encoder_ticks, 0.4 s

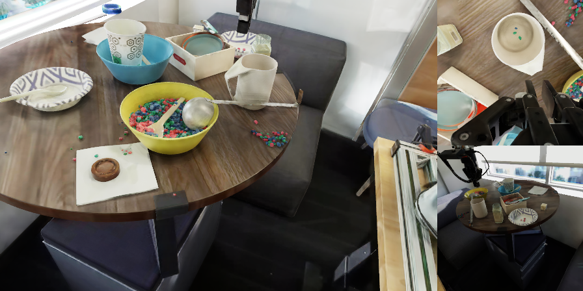R joints 1 -8 -5 -126 -1 120 -12, 510 -34 180, 0 0 -100, -13 99 0, 13. Camera 362 524 382, 21 -71 -67, -92 -37 10
2059,1958,1994,614,2037,3416,1914,13

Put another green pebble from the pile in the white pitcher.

2054,1964,1997,618,2041,3417,1913,14
